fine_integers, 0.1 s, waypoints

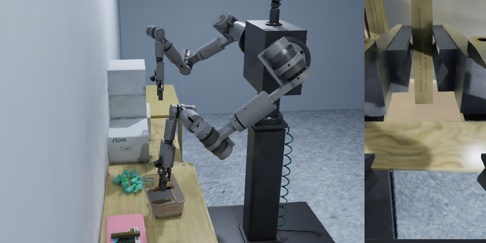R 399 -474 290, 1 -1 -100, 3 -100 1, 74. L 424 99 58, 14 3 -99, 21 -98 0, 14. Camera 512 1774 972, -10 -93 -34, -99 10 0
39874,-47412,29039,31323,431,135,7420,42436,9863,5850,-31041,-3318,-2305,1395

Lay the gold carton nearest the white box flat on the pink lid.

39837,-47430,29004,31318,432,121,7420,42474,10280,7801,-30993,-3442,-2325,866
